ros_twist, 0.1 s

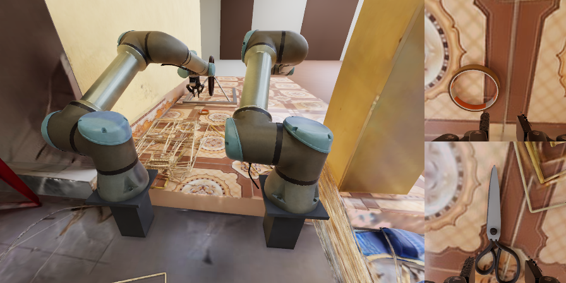R 934 -266 164, 33 5 -94, -13 99 0, 49. L 933 167 163, 36 0 -93, 1 100 0, 28. Camera -411 -57 531, 87 7 -50, 8 -100 0

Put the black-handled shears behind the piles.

finished: true
